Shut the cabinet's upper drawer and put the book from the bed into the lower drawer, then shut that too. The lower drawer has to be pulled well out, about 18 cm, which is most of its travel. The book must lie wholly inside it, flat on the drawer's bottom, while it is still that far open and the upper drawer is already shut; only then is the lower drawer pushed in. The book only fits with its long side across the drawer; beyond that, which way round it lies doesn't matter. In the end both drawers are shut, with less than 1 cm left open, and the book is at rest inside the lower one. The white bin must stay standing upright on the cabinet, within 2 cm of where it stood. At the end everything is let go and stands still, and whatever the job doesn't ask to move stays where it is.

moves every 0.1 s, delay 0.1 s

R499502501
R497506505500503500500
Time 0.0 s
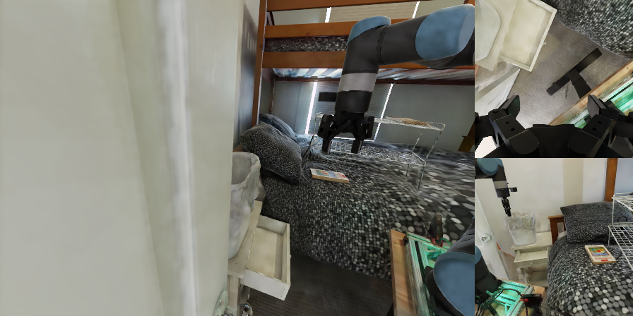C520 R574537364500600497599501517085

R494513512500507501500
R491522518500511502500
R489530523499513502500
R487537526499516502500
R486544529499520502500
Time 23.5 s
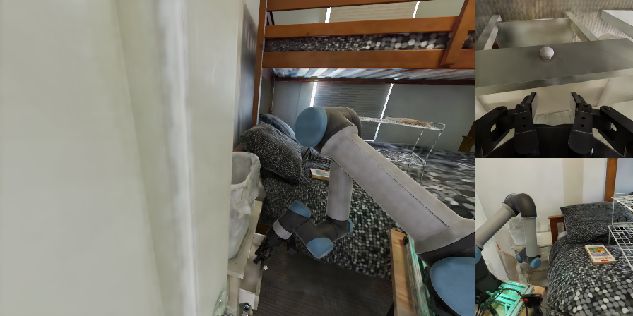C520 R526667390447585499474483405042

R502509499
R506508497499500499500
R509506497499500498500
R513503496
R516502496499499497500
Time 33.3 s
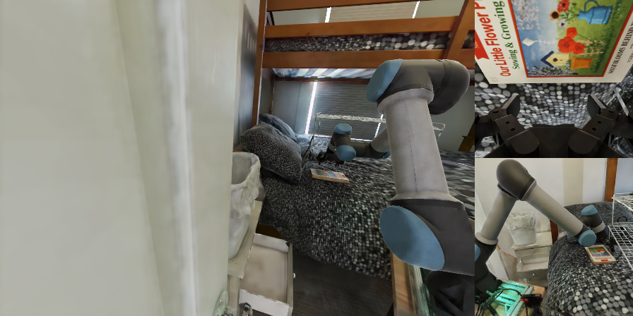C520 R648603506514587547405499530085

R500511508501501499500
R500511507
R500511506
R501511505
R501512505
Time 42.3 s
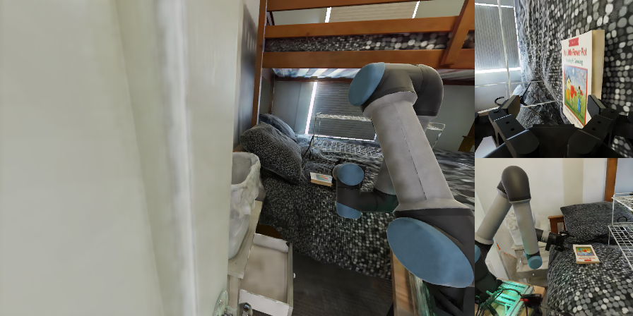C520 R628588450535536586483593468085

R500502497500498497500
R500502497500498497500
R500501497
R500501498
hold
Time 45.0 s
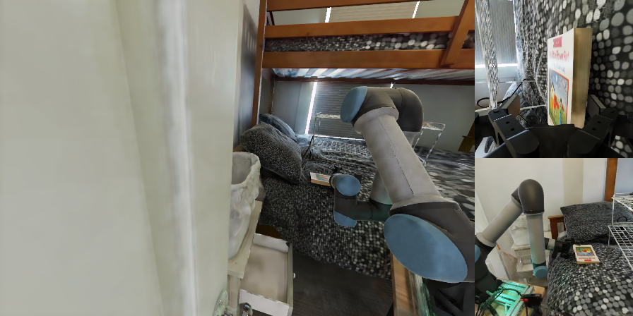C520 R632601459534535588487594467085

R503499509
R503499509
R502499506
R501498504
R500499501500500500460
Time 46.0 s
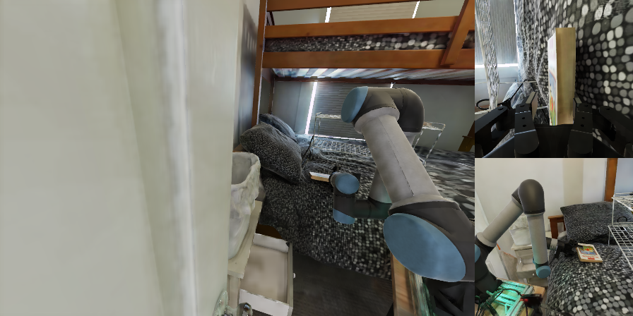C520 R633601461534534588488594468027

R500500500500500500473
R500500500500500500481
R500500500500500500481
R500501500500500500481
hold
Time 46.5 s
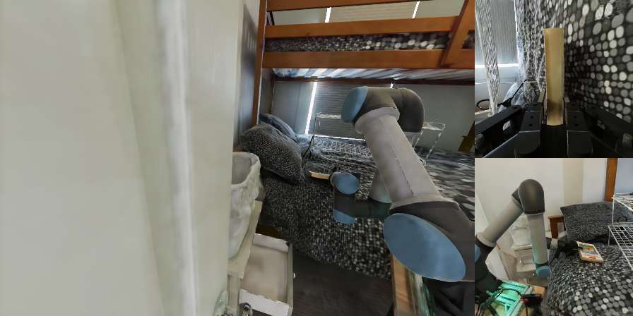C520 R633601462534534588488594468019

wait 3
R500497499
R500494498
R499488498
R499485497
R499485498
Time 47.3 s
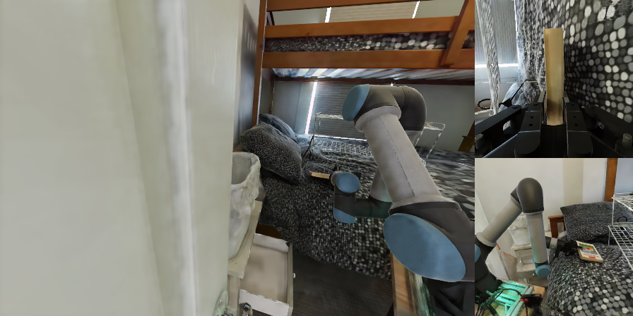C520 R633598461534535588488594467018

R499485498
R499483498
R499484498
R499484498
R499483498
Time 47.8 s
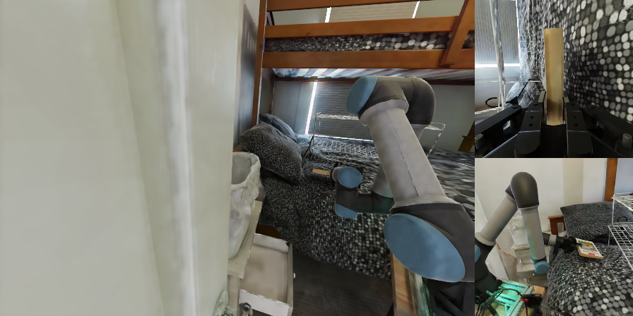C520 R633593460534535587488594467018

R499484498
R499484497
R499483497
R499484497
R499489499
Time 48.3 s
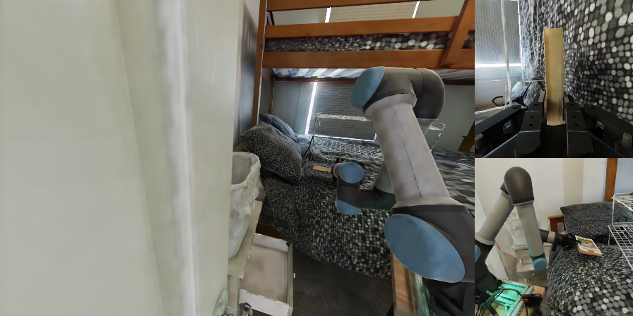C520 R632587459534535587488594467018

R499495500
R500496500
R500496500
R500496500
R500497500
hold
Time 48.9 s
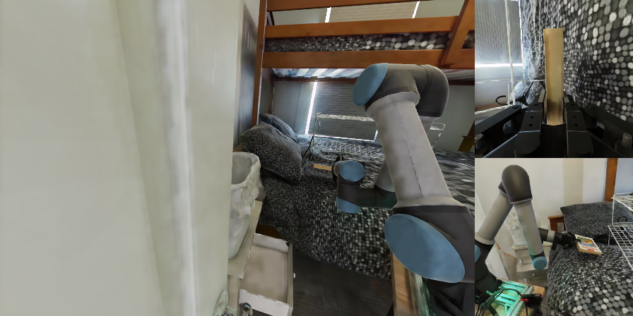C520 R632586459534535588488594468018

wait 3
R498497499498499499490
R495489494494496495490
R489480485488491490490
R484474474484486486490
R479473463480483483490
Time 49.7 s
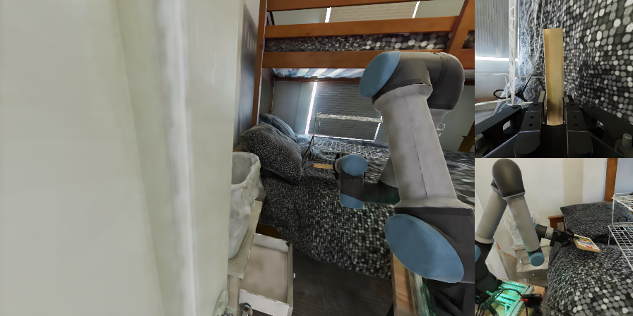C520 R629581454530542586500590456018

R478477454480481483490
R478482447480481483490
R481490447483481486490
R484496455486484488490
R490500470491489493490
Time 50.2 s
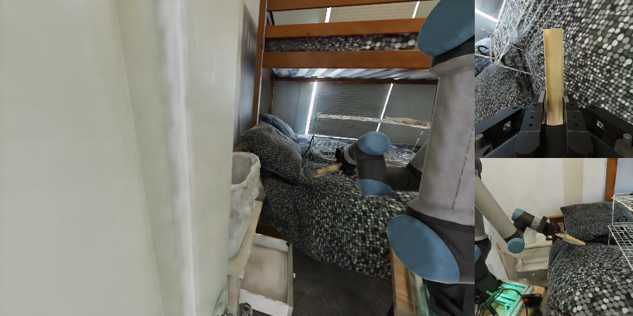C520 R620573432518560578535570438018

R495501486495496496490
R498501496
hold
hold
hold
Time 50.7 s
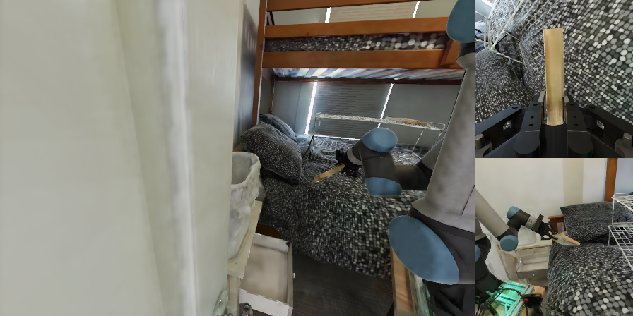C520 R619573429518563576540566436018

hold
R489506499499495500490
R461521491495485498490
R424541477490470494490
R393558457486457491490
R380567436486449490490
R421545451491466494490
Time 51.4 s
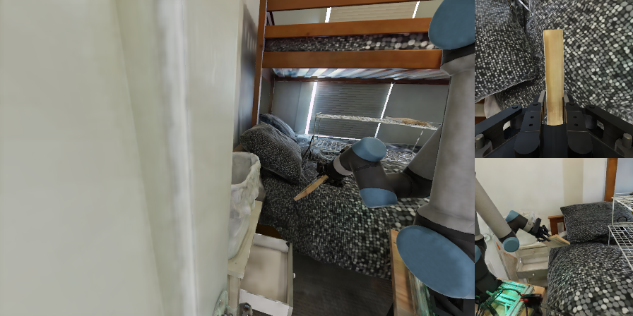C520 R585591416489573568571553454018

R428544441492466493490
R435542432492465493490
R426549415491458492490
R456531439494473496490
R481515471497488498490
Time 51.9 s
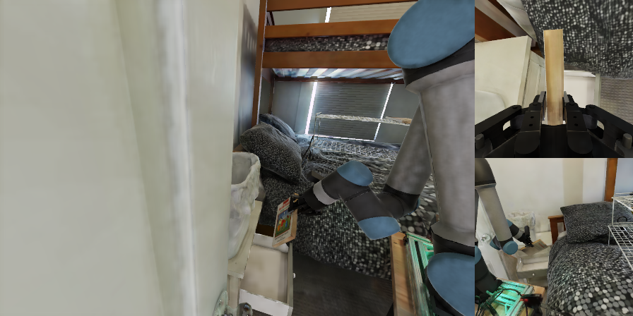C520 R555609387465582546591542494018

R496505491499497499490
hold
hold
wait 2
R498506500497500502490
R497512501495500505490
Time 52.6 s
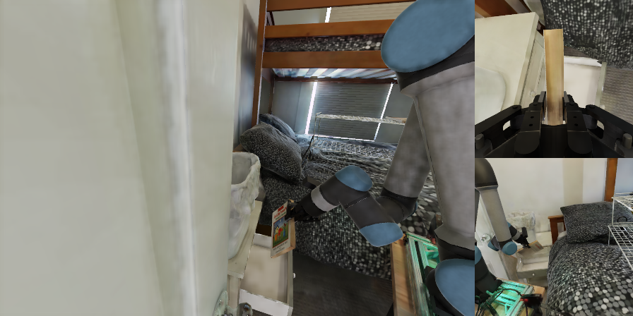C520 R554610385465583544591541496018

R497511502495500504490
R497511502496500504490
R496512502495500504490
R496516503493500506490
R496516503492500506490
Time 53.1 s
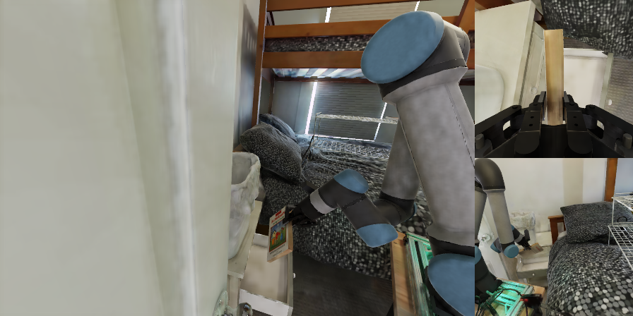C520 R552616386458583536588548492018

R497511503495500504490
R497511502495500504490
R497512503495500505490
R496516503493500506490
R495516503493501506490
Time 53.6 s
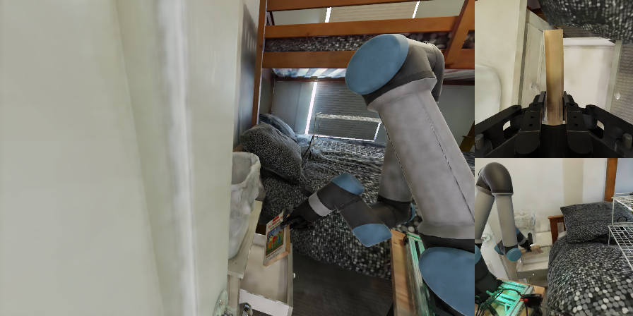C520 R551622386451583529584553487018

R497511503495501504490
R497511503495501504490
R497512503496500504490
R495516503494500505490
R495517503494500505490
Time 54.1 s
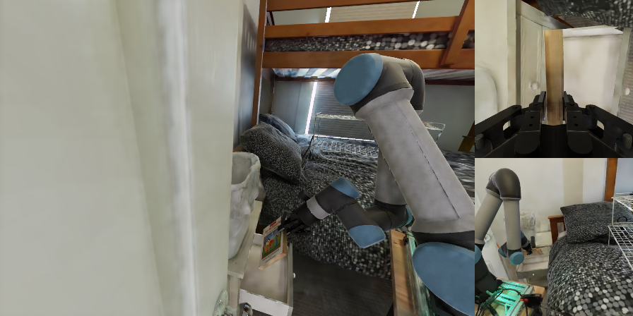C520 R549628387446581522580558483018

R496512503496500504490
R497512502497500502490
R496512502498500502490
R495516503497500502490
R494516502497500503490
